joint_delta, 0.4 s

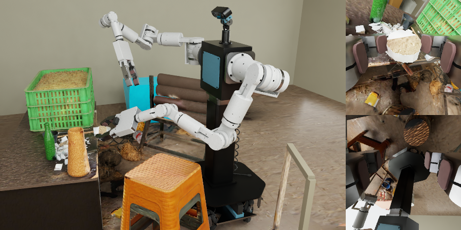R joints -2 48 43 -61 95 128 62, 445 -368 369, -18 36 -91, -60 -78 -19, 101. L joints -107 -104 145 -86 9 43 -50, 696 -159 164, 63 -65 -43, -44 -75 49, 63. Torso joints 24. Base. Camera 890 1699 926, -31 -89 -34, -95 33 0

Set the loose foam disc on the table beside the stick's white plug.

R454510525601512435582500 L536513470445461459401499 B500500500
